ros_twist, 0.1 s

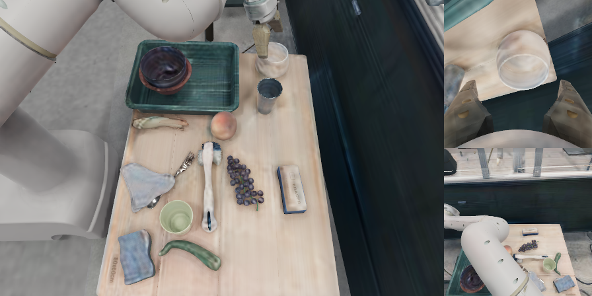R 745 317 106, 33 -18 -93, 48 88 0, 127. Camera 566 -383 768, 2 45 -89, 100 -3 1

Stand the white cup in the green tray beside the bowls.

twist: {linear: {x: 0.000, y: 0.000, z: -0.003}, angular: {x: 0.00, y: 0.00, z: 0.00}}
gripper: {position: 0.128}
